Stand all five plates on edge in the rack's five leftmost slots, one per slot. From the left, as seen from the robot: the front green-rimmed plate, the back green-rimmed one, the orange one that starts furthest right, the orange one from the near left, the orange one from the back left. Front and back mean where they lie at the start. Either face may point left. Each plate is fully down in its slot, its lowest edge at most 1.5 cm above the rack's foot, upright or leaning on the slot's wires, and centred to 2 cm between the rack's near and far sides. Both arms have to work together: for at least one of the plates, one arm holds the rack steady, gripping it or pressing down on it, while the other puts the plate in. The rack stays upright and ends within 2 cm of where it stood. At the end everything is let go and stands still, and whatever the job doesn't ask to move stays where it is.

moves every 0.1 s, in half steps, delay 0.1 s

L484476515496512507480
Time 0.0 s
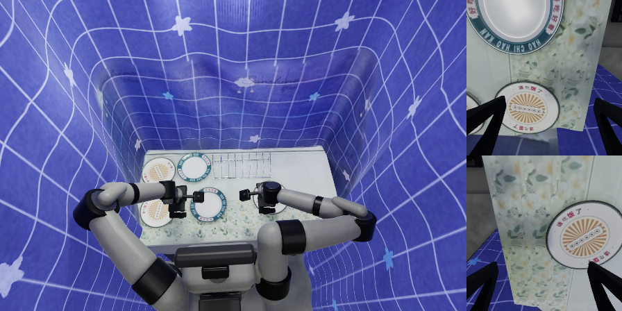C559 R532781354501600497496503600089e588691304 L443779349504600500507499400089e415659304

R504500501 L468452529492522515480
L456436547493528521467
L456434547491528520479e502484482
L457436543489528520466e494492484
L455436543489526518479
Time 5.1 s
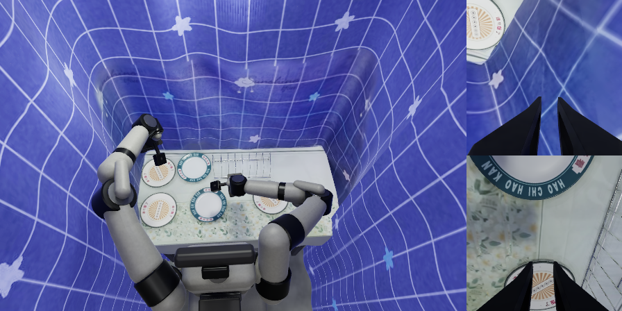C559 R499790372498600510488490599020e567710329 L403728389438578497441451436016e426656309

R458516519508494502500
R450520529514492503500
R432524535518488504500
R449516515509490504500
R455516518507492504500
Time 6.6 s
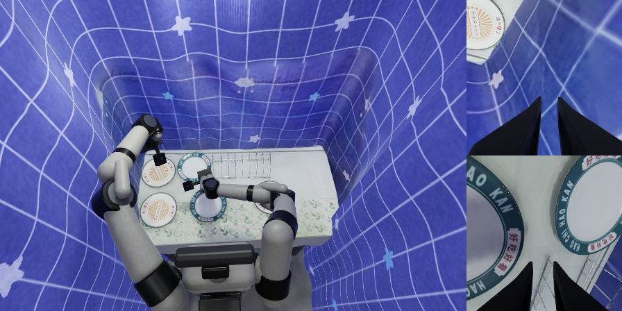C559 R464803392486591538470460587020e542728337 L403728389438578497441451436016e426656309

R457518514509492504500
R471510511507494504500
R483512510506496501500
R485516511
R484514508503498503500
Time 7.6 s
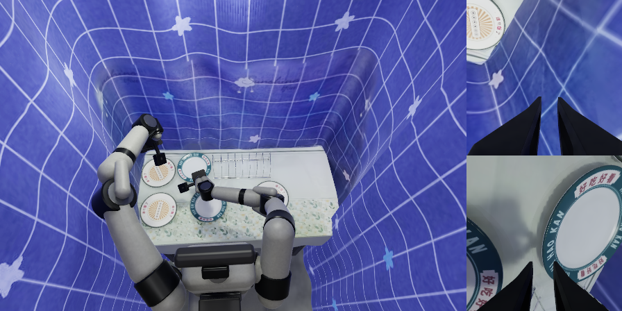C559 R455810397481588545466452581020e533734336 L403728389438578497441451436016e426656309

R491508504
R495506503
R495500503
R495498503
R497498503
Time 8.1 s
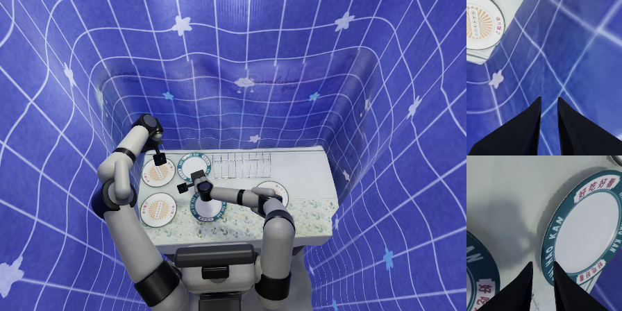C559 R454811397481587545466451580020e532734335 L403728389438578497441451436016e426656309

hold
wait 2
R503500503
R507500506
R511500507502498500500
R511500507
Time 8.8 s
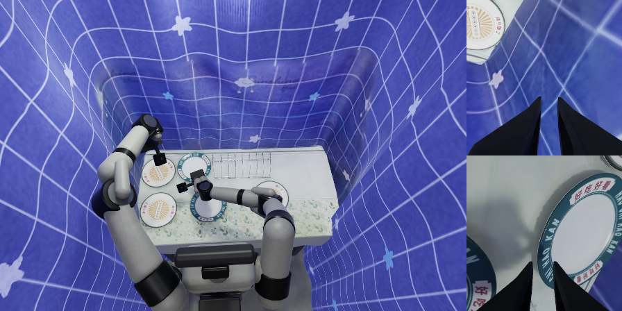C559 R453811398479587546466450579020e532734336 L403728389438578497441451436016e426656309

R510504509
R502506507
R501506506
R496506501
R493506502
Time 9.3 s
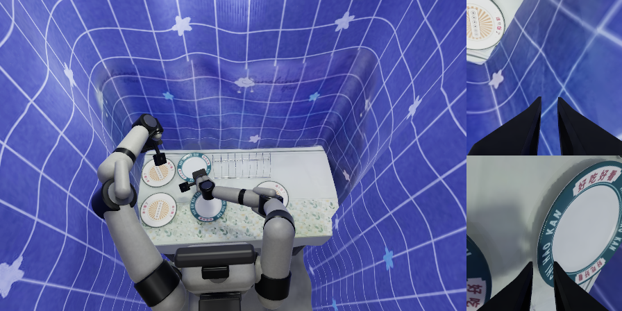C559 R456813399480586546465450579020e532735335 L403728389438578497441451436016e426656309

R495506505
R497508503
R497508503
R497508503
R495508505
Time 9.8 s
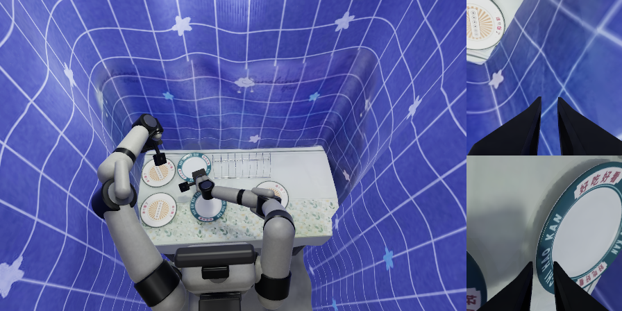C559 R455815401480586546465450579020e531736335 L403728389438578497441451436016e426656309

R495508505
R495508505
R496504501
R496504501
R495504503
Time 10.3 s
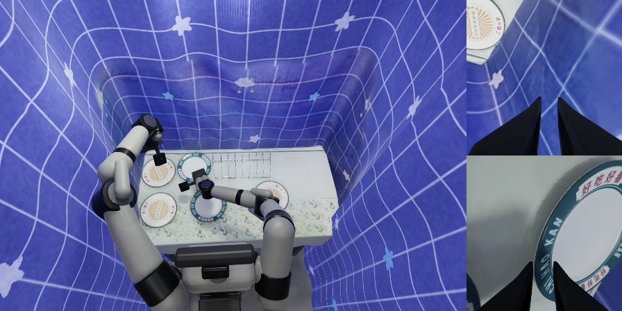C559 R454816402480586546465450579020e529736335 L403728389438578497441451436016e426656309

R497504503
hold
R498502500
R498502501
R498504501
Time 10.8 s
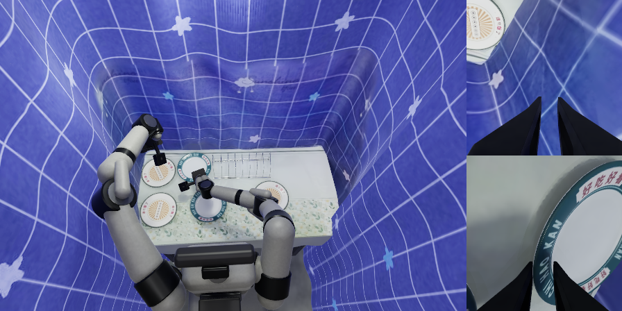C559 R454817402480586546465450579020e528737335 L403728389438578497441451436016e426656309

hold
R498504500
hold
R498504501
hold
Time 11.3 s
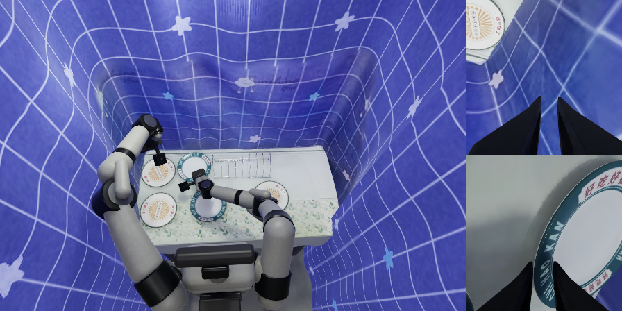C559 R454818403480586546465449579020e527737335 L403728389438578497441451436016e426656309

R500500500
R500500500
hold
hold
R500500500500500500480
R500500500500500500480
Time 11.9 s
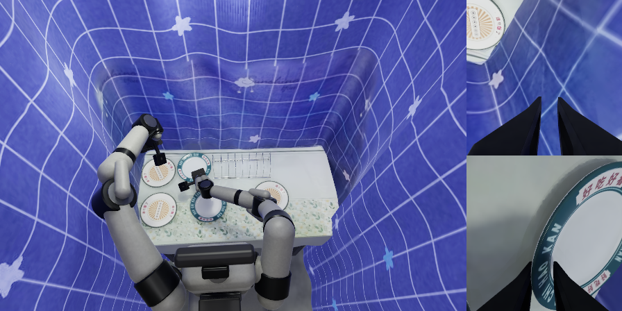C559 R454818403479586547465449579017e527737335 L403728389438578497441451436016e426656309

R502502499500500500487
R500502498498500500487
R499500498498500500488
hold
hold
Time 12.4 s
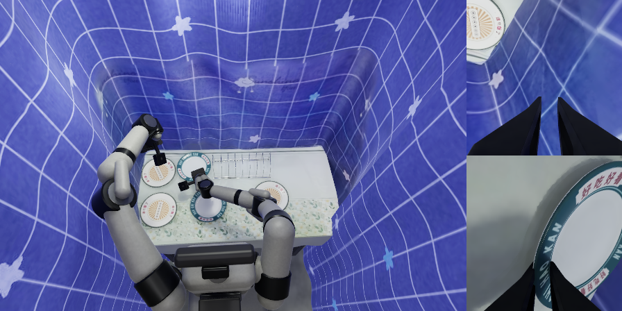C559 R453817404479586547465448578013e527737335 L403728389438578497441451436016e426656309

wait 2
R500480500
R500458502
R494430507
R498416516502500500489
R495402528502500499492
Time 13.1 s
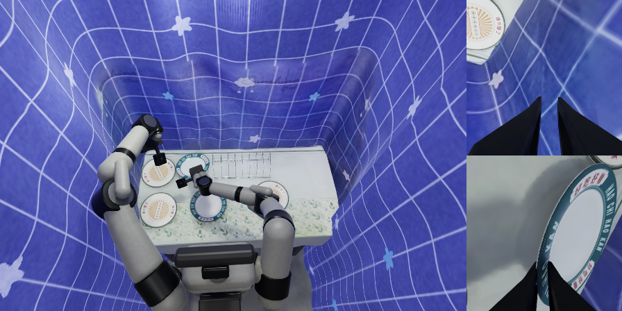C559 R452808404478586546465449579008e529732337 L403728389438578497441451436016e426656309

R493394539502502499494
R497392528504496493500
R505392512503490486500
R520406494503484478500
R533418491505480472500
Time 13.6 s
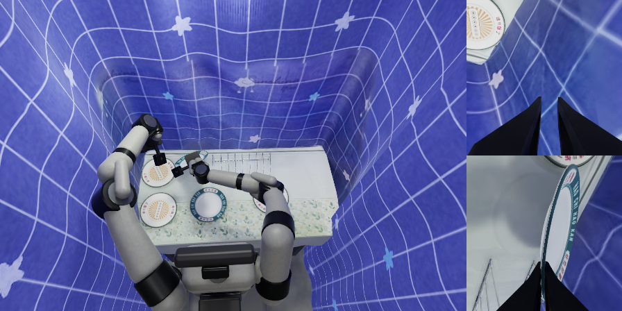C559 R452785407483588544457454577003e532717341 L403728389438578497441451436016e426656309

R540426489506478468498
R538426487506476468498
R535426484505476470498
R535428484505476470498
R537432484503476470498
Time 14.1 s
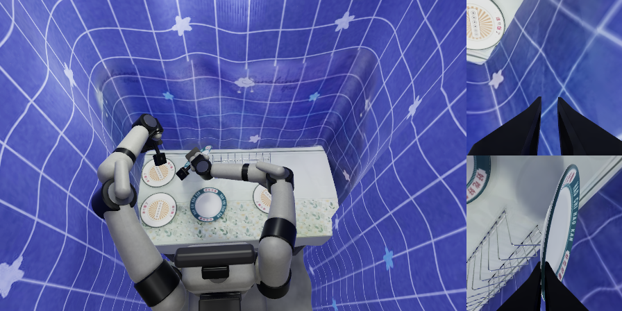C559 R462770401500591542431469566003e537698341 L403728389438578497441451436016e426656309

R535432482503476470498
R533432481505476470498
R534434479504476468498
R534436479504476468498
R534436479503476470498
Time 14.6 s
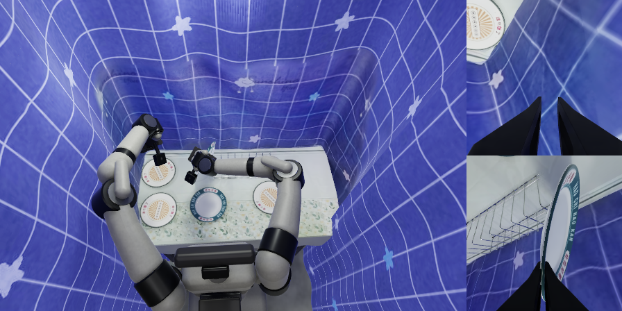C559 R471756395517588544413493549003e540681337 L403728389438578497441451436016e426656309

R534438477503474470498
R537440476503476470498
R537442476503476470498
R535444475503476470498
R527460484503482478498e497450462
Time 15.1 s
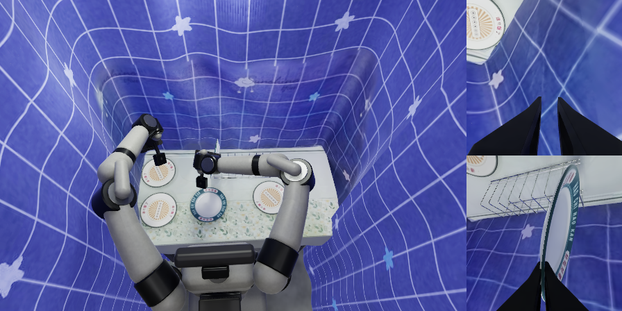C559 R481743388531582548406518530003e543668330 L403728389438578497441451436016e426656309

R516476492503488486498e491460471
R507486496502490492498
R502486499503492495498
R502490499503492497498
R505490497501494496498
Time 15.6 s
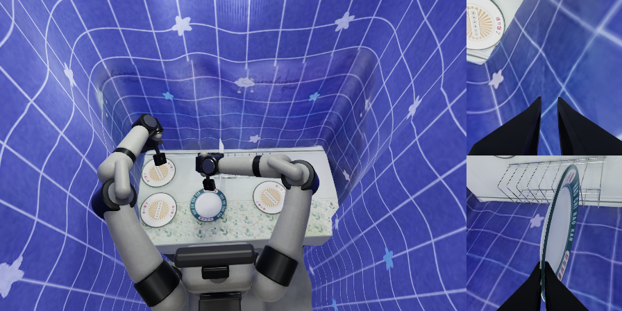C559 R486739385537577552407530522003e542661324 L403728389438578497441451436016e426656309

R505490497501494494498e488476481
R505490497501492494498e484474480
R498490500502494499498
R491492502
R491496502
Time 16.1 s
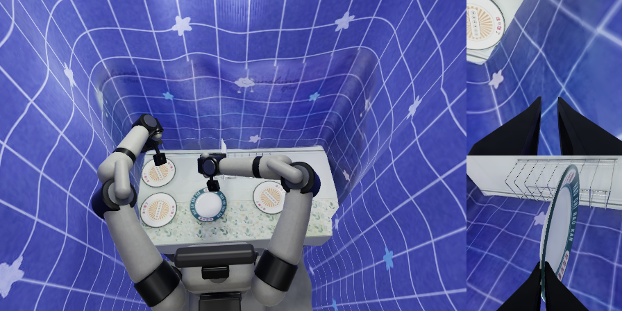C559 R489738385540575553408535519003e542657322 L403728389438578497441451436016e426656309

R492496500
R494496501
R492496500
R496498501
R496498501
hold
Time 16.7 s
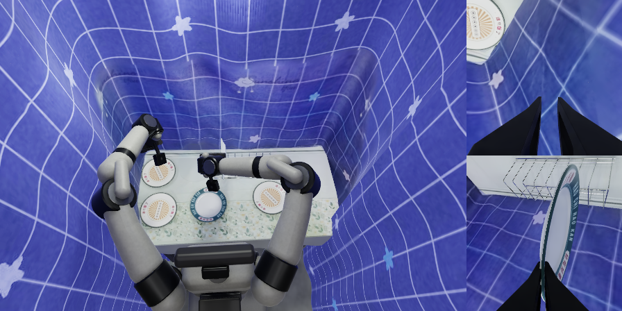C559 R488738385539575554408534519003e541657322 L403728389438578497441451436016e426656309

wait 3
R500514508
R502530517500502502498
R505550532
R509566539
R503570540
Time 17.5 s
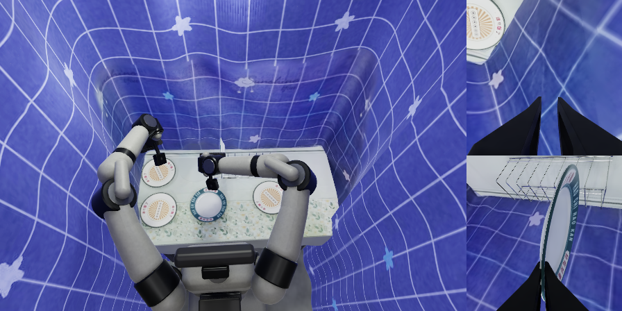C559 R488743389538575554407533519003e540660325 L403728389438578497441451436016e426656309

R499568539
R500542525
R502544525
R502554535
R502544525
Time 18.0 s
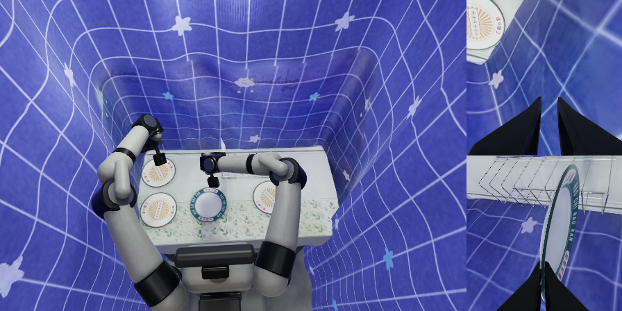C559 R487756397538575554407532519003e536669331 L403728389438578497441451436016e426656309

R504550517
R503556532
R502566533
R504564519
R501552513
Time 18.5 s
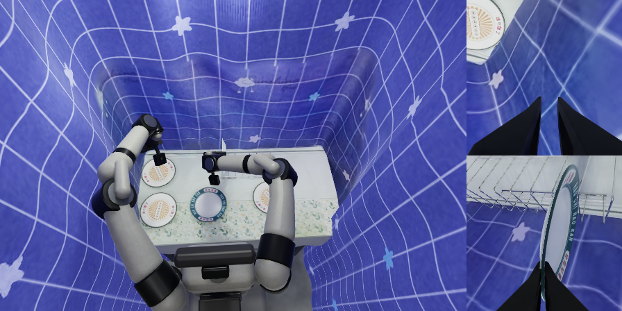C559 R487768405538575554407532520003e532678336 L403728389438578497441451436016e426656309

R502530507
R503524505
R505526505
R505530503
R506526501
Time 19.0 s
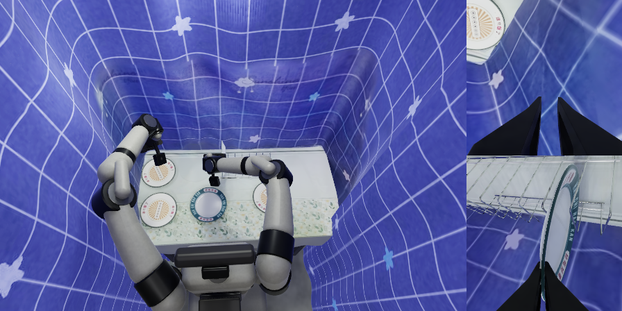C559 R487775406537576553407532519003e531684338 L403728389438578497441451436016e426656309

R503518505
R503516505
R505516503
R506516501
R505516503
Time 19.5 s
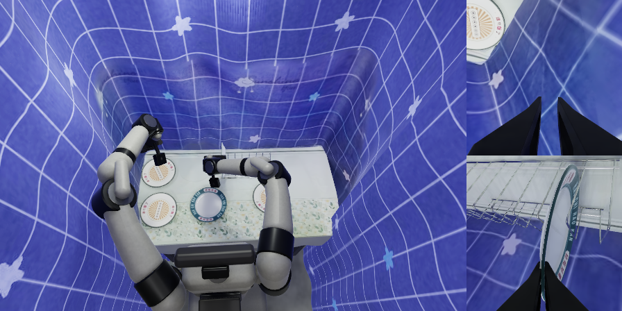C559 R487779407537576553407532519003e530686339 L403728389438578497441451436016e426656309

R505514505
R505510503
R506506501
R504504501
R504504501
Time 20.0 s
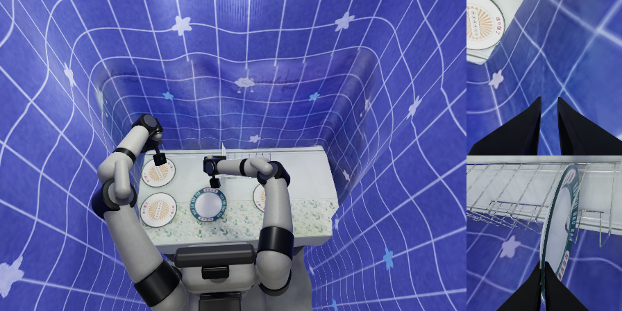C559 R487780407537576553407532519003e529687339 L403728389438578497441451436016e426656309

R504504501
R504502501
hold
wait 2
R502500500500500500514
R500500500500500500511
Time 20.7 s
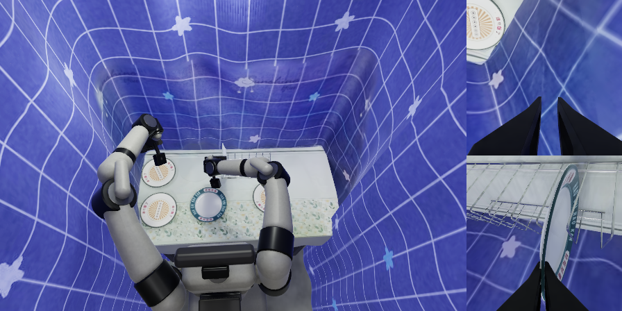C559 R487781407538576553407533519003e529688339 L403728389438578497441451436016e426656309

R500500500500500500509
hold
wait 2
R495478485
R493458470
R506462448491500496500
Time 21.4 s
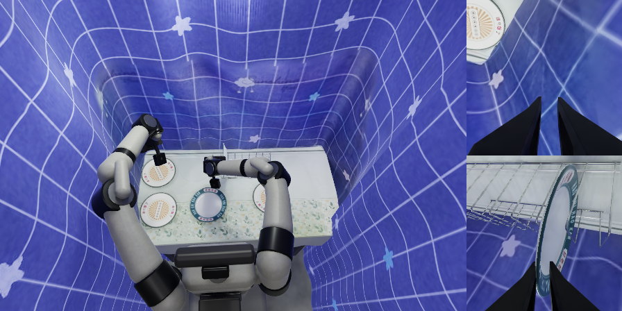C559 R486779405537576554407532518012e530686339 L403728389438578497441451436016e426656309

R531480440484504490500
R536492445482504489500
R538516454482502489500
R545532457480500489500
R552544453478502489500
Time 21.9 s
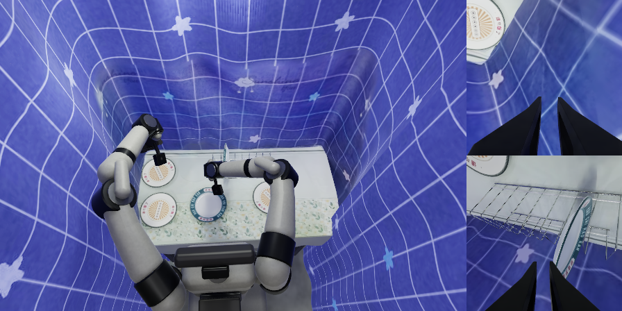C559 R493776394543578545410540516012e534680337 L403728389438578497441451436016e426656309

R534534463483502494500
R531536464483502494500
R536544461480500491500
R547554458478502489500
R538540470483504492500
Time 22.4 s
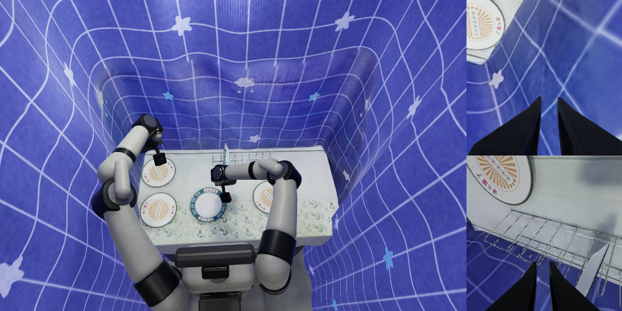C559 R502786386549581533413549510012e537683337 L403728389438578497441451436016e426656309

R535538475483502494500
R537546474481502491500
R545558468478504490500
R532544471483502492500
R525542475485502494500
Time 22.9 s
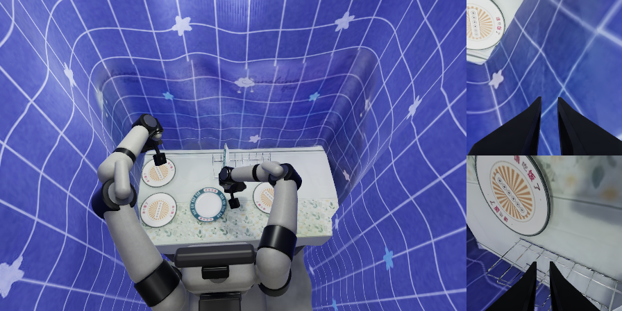C559 R513797380556580520418556506012e538690339 L403728389438578497441451436016e426656309

R522546478483500494500
R526548479483502492500
R519540480485500494500
R510526484489498495500
R507522489491500496500
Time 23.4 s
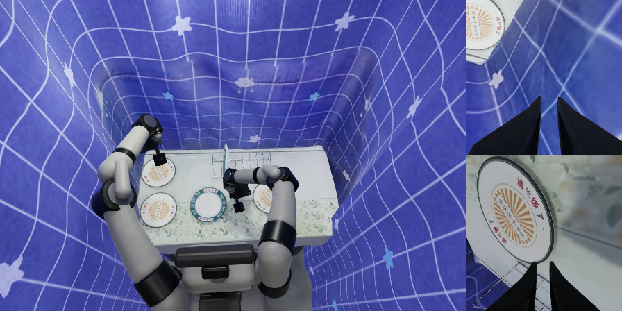C559 R519806377561579510421561500012e538698340 L403728389438578497441451436016e426656309

R504520491493500496500
R504522491492500498500
R504518493492500498500
R503512495
R499510496496498499500
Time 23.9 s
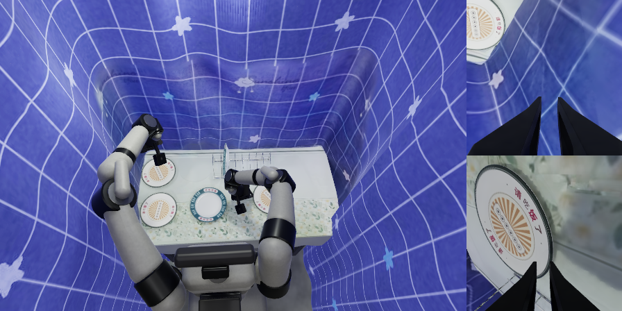C559 R522811376563577506422563498012e536702340 L403728389438578497441451436016e426656309

R499510496
R499512496494498499500
R499510496494500499500
R497506497
R497502495
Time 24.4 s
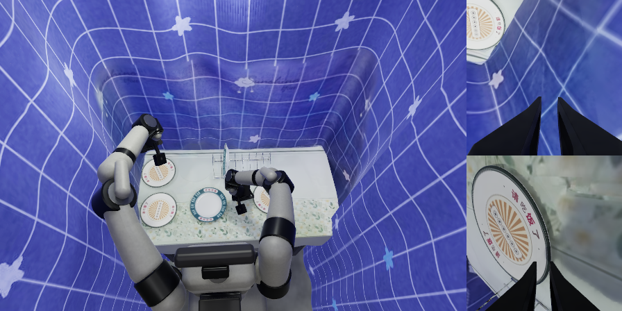C559 R523813375564577504423564497012e536704340 L403728389438578497441451436016e426656309

R497500497
R497500497
R497500497
R497500497
hold
hold
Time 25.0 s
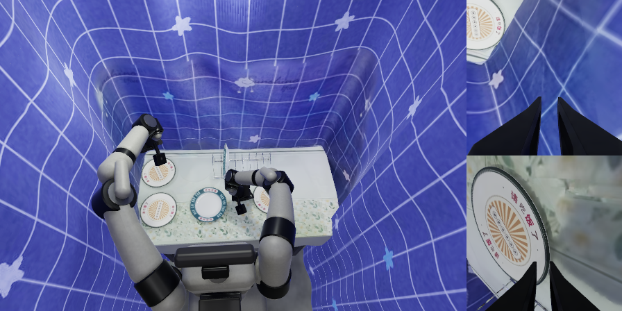C559 R522814375564577504423564496012e535705340 L403728389438578497441451436016e426656309

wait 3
R498504500
R498506501498498500500
R500508500
R503508503
R506508501
